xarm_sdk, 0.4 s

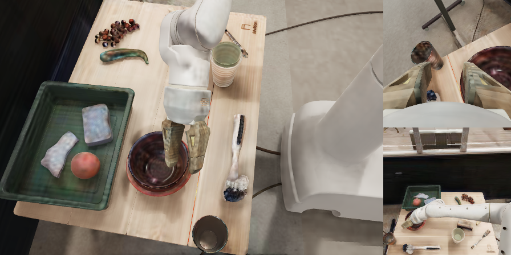R 470 259 161, 0 80 -61, 86 -31 -41, 49. Camera 423 479 760, 6 -46 -89, -99 -12 0
arm.set_servo_cartesian([469.8, 258.9, 160.8, -146.2, -43.2, 45.5])
arm.set_gripper_position(274)

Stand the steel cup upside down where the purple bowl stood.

arm.set_servo_cartesian([401.2, 323.5, 138.7, -176.0, -72.9, 82.9])
arm.set_gripper_position(515)
